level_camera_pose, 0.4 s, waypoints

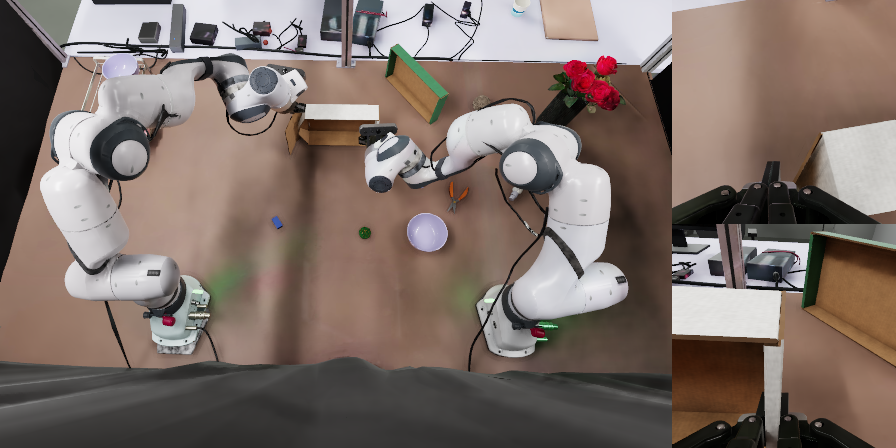R 135 1157 762, 5 49 87, 100 -7 -1, 10. L -167 1068 787, 8 91 41, 98 1 -21, 0. Camera 1219, -1 95 32, 100 1 0
R534789441505549587600493499010 L458767447508591541598501479000

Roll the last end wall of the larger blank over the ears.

R534790440505550586600493499000 L460768441510588547598500479000
